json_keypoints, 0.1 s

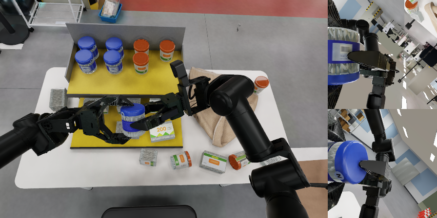R 372 65 322, -37 93 -8, 71 23 -66, 68. L 377 33 328, -5 -99 11, 69 5 72, 89. Camera 149 -2 866, 44 -6 -89, -2 -100 6
{"right": {"points": [416.3, -46.3, 331.4, 340.9, 54.9, 351.4, 403.5, 74.9, 292.9]}, "left": {"points": [383.2, 152.4, 314.6, 414.4, 35.9, 367.8, 339.4, 30.8, 288.8]}}

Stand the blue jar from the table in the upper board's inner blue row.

{"right": {"points": [414.9, -46.2, 331.8, 353.6, 59.5, 339.1, 387.3, 70.5, 307.4]}, "left": {"points": [383.5, 152.5, 314.7, 416.5, 36.0, 369.7, 337.6, 30.8, 286.8]}}
